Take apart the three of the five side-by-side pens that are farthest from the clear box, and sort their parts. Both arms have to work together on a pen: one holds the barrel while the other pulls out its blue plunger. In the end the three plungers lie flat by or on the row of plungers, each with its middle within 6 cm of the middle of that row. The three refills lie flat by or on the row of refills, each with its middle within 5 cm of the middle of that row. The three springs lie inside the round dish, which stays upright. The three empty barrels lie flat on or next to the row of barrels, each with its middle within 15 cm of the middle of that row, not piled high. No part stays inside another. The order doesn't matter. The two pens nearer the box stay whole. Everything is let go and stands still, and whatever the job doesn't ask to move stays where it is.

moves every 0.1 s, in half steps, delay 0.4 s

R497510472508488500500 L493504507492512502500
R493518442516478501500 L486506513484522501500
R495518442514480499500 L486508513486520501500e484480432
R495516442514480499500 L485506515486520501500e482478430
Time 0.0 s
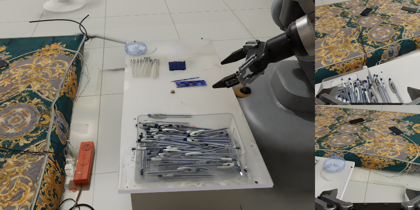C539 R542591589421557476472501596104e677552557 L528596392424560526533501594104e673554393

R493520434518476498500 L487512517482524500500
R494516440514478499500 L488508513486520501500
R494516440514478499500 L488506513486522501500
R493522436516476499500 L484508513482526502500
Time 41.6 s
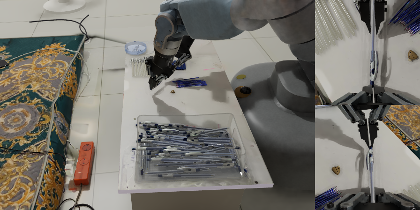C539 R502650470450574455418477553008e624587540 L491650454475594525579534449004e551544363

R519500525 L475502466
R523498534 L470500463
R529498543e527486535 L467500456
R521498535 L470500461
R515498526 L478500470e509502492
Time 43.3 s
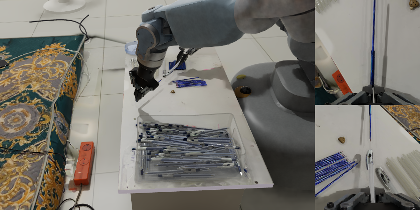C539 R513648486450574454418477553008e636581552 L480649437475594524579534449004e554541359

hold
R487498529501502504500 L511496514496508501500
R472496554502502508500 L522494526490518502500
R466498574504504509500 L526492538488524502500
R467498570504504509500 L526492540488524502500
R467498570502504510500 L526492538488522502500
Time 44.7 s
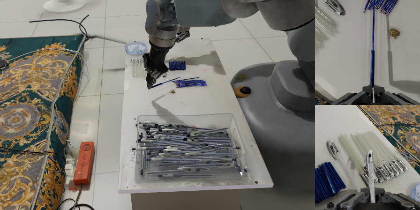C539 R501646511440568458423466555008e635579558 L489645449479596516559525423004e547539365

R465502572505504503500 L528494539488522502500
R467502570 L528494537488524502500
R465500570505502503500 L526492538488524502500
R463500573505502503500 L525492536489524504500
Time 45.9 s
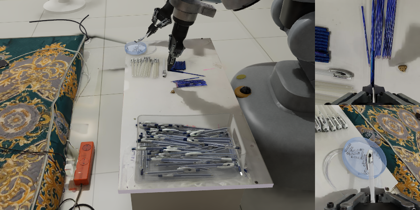C539 R484646547435568466427458554008e621576568 L506641470477597499512501401004e533539386

L467508496
L467508496
L465506497
L461500500
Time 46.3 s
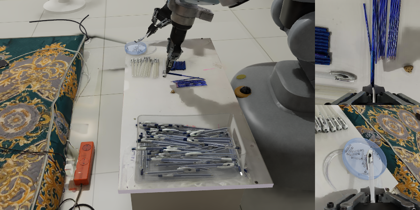C539 R484646546436568465427458554008e621576568 L504645471477597499510501400004e532539390

L462494502
L474494501
L482490502
L486484503
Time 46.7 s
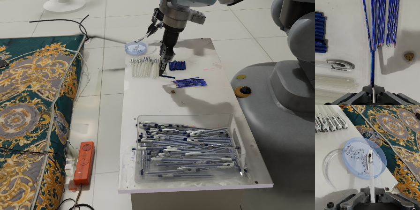C539 R484646547436568465427458554008e621576568 L498647470477597498509500400004e531538390

L484482501
L488486500
L489488498
L490488500
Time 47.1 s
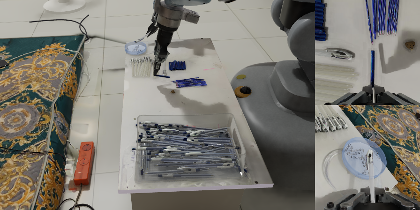C539 R484646547436568465427458554008e621576568 L494646470477597498510500400004e531537391

L489488498
L489490498
L491492498
L494494499
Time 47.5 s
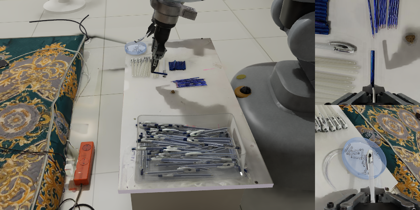C539 R484646547436568465427458554008e621576568 L491643470477597498509501400004e530535391

L496498499
L498498500
hold
R495496497511500492500 L508500509504486499500
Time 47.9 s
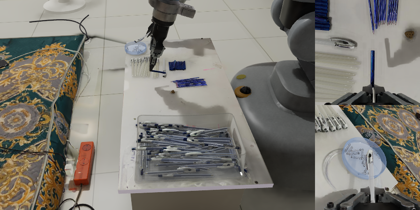C539 R484646547436568465427458554008e621576568 L490641470477597498509501400004e530535391

R489492496523500483500 L518502517510472498500
R483480485525498483500 L527504523514468497500
R485480485524498485500 L529504523514466497500
R491484487522498486500 L528504519514466497500
R494486489522498486500 L528504519513466495500
R494486489520498486500 L528504519513466495500
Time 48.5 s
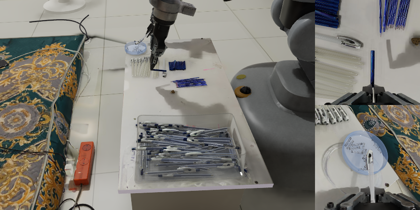C539 R483646547442577474424459550008e617576569 L492641472477597500523505403004e531537390

R493486487520498486500 L527504521514466497500
R494488491520498486500e450502485 L529504521514468497500
R494488491520498486500e449506478 L529504521513468495500
R496494489511500492500 L527504521515466495500
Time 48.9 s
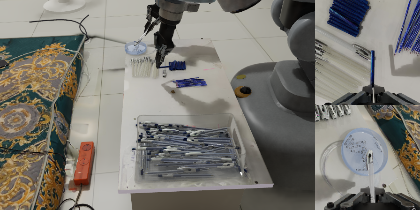C539 R482644547450586486419461544008e609574571 L496642475479598503544512411004e533541390

R497498495 L527504521516466497500
R502502500 L528504519514466497500e542554498
Re506520470 L529504521513466495500e583600508
Re507524464 L531506524515466495500
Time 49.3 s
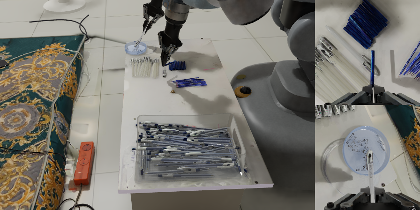C539 R481641545461592499415464538008e599574569 L502642480480598508567520428004e538548389

R505504495 L538508529517464493500
R510498508 L538506525515464493500
R513492516 L536506526517464493500
R516486519e519508492 L531510524517464495500
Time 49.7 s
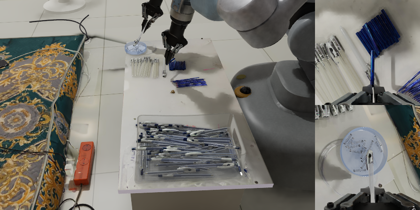C539 R480641545461592500414464537008e598576566 L505643483478597511582525448004e550562389

R516484517e520512486 L528514519515464495500e628556579
R511492504 L526522517511478494500
R504498501 L519526515505492495500
L507520507
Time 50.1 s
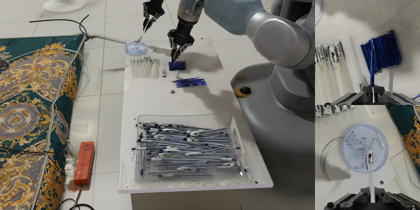C539 R481640546461592500415464538008e600577565 L510643487477596515591527469004e572580398

L505518507e523506524
Re502510481 L503516505e525506524
Re502512477 L505516505
L500514502
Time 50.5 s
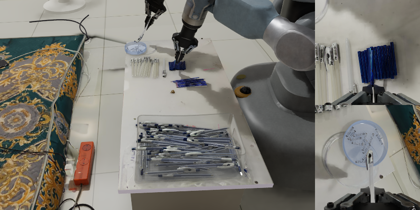C539 R483638548461592500415464538008e602578563 L514647490476595518596526486004e589588409

L501514504
L503512505
L505510505
L503506504e511502512
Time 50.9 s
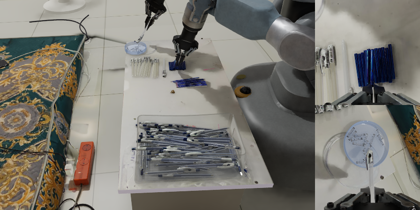C539 R483639548461592500415464537008e602580560 L515650491476595518596526486004e593589411

Re500506490 L503504504e510502510
Re500506488 L502502502500500500514
L502502500500500500509
L500502500500500500506
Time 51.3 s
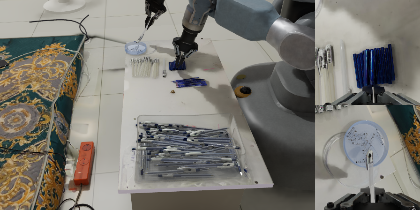C539 R483639548461592500415464538008e602580560 L515652491476595518596526486004e593589412

hold
hold
hold
hold
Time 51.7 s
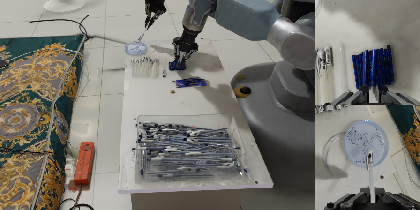C539 R483639548461592500415464538008e602580559 L515652492476595518596526486013e594589413

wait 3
R499500486492492500500 L496472491498510498500
R499500474484486499500 L492444481496520499500
R499502476481486498500 L479428478495522503500
R496502470479484496500 L479446465494528501500
R495502462475480497500 L474464450494534501500
R497502462475478497500e480484524 L466482431492534502500e435466421
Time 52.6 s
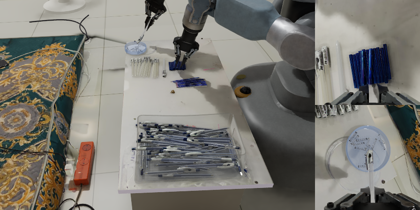C539 R483638545461592494413466535008e602580559 L515649490479596518595524482013e592588412

R497504464475480497500e477482527 L464490430492532500500e430458416
R496504482487488498500 L470494451492520502500
R500506478485486497500 L475496456492522502500
R498504462477480498500 L479500445494532499500e455458438
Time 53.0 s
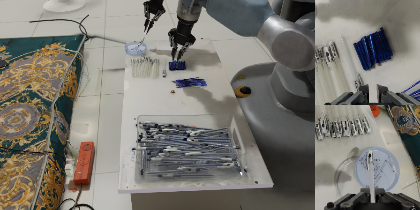C539 R483639537466590473408473527008e600580560 L512640482483597519589523460013e583585403

R496504478483488497500e478484521 L475500448494518501500e453456438
R497506466487492496500e479484518 L474498450492518502500
R497508445487488498500 L481498455494526499500
R499510441487488498500 L475500448494520499500e462454454
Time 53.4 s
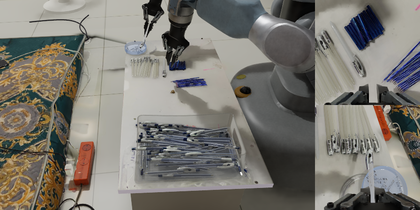C539 R483639530471585456404477518008e596577562 L507639472487598518579521442013e574579392

R497510442489490498500 L479500453494520499500e460448453
R495508436487490498500e474494493 L475498448492524502500
R497508425487490498500e472494493 L475500448492522500500
R499514433489490498500 L477500447494522499500e471454467
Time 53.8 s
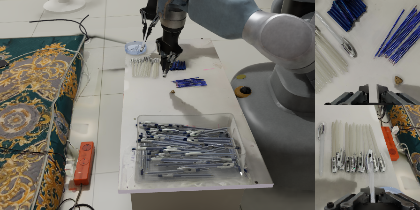C539 R483640521476580445403480512008e591576563 L503639463490598516569518430013e567572382

R498510427487488498500 L477500447494524499500e468446463
R496510427487488496500 L474498440492524500500
R496506460493494497500 L472498440492526500500
R498504490e490490512 L468500433492530500500
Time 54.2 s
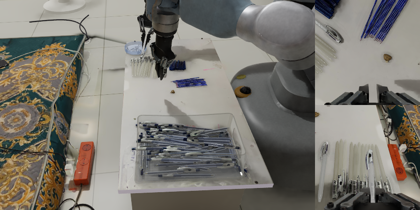C539 R482641508481575437402481507008e586576560 L499639454493599514556515419013e561564374

R499502504e496488523 L478500451494520499500e477454476
R499502504 L480498451494518499500e475448476
L473498438492528500500
L477500447492520500500
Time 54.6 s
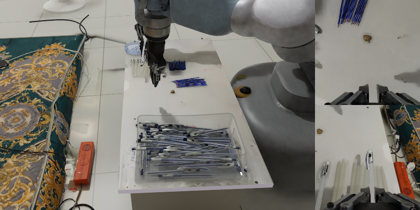C539 R482643496486571431402483502008e582576555 L494639443496599510539511408013e557555369

L477500447494520499500
Re499492515 L476500440494530499500e478450484
Re499490516 L475498446492518502500e476446482
R501502504 L477500447490518500500
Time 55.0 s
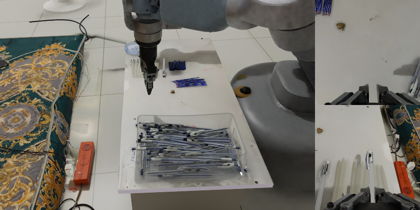C539 R482643496486571431401483502008e581575558 L489639433498600507523507403013e553547365

L481504455494524499500
L479504455494520499500
L487512466494510501500
L491520477
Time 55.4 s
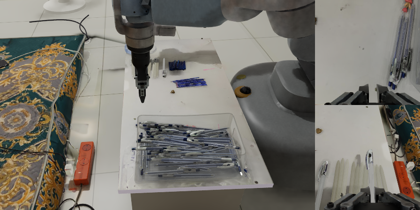C539 R482643496486571431401483502008e581574559 L485639423500600503506503400013e550540362

Re498492513 L500526488e487484507
Re499492515 L501522494e482478510
R502502502 L496512491
L496512493
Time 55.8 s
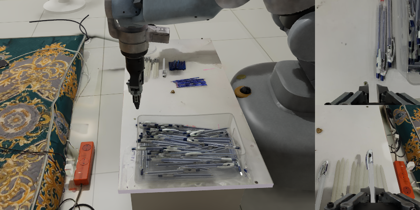C539 R482643496486571431401483502008e581574560 L482640418500600501495501400013e545531362

L497512495
L501514496e484480509
L501514496e480474510
L496506493
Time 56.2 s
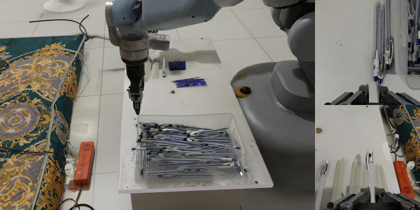C539 R482643497486571431401483502008e580572561 L482645417500600501495501400013e543529363

L497502495
hold
hold
hold
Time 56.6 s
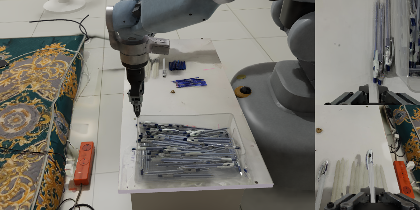C539 R482643497486571431401483502008e580572561 L482647416500600501495501400013e541527364

R500510500 L498508498
R500520500 L498518498
R500526500 L502524498
R500526502 L505526497e485490515
R498524502 L504524497e481484518
R498524500 L499518494
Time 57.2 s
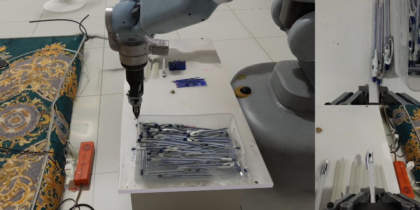C539 R482644496486571431402483502008e580572561 L482648416500600501495501400013e541526365

R498514500 L497510495
R498506500 L500506498
R500502502500500500514 L502504498500502498495
R500502502500500500511 L502502500500502498495
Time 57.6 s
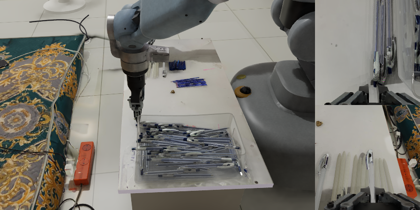C539 R482649497486571431401483502008e580573560 L482653416500600501495501400013e539526367

R500502502500500500508 L502502498498500500494
R502504502 L502502498498500500495
R502504502 L504502499500500500495
R502504502
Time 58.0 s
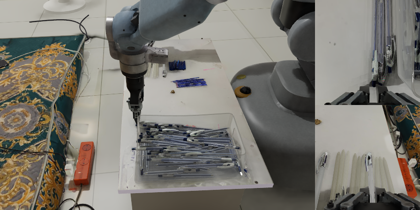C539 R482649496486571431402483502010e579573559 L482654416500600501495501400012e538526368

R502504502
R502504502
R508476511 L502488502500498500505
R512448520 L503476505502496500500
